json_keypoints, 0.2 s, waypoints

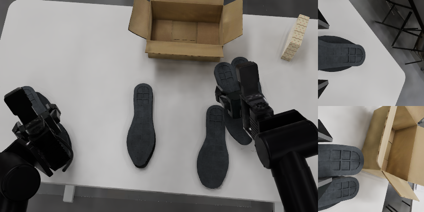R 605 -121 94, 67 30 -68, 42 -91 1, 57. L 431 375 127, 51 49 -71, 69 -73 0, 78. Camera 142 6 1094, 36 5 -93, 15 -99 0
{"right": {"points": [524.5, -157.4, 175.4, 589.0, -86.3, 93.9, 621.1, -156.1, 94.5]}, "left": {"points": [369.5, 317.2, 212.1, 465.0, 339.6, 127.2, 397.4, 411.2, 127.2]}}

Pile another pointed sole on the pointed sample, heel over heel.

{"right": {"points": [511.7, -120.7, 172.8, 584.5, -64.4, 92.3, 602.5, -107.4, 91.9]}, "left": {"points": [369.5, 317.3, 212.1, 465.3, 339.3, 127.3, 397.1, 411.5, 127.1]}}
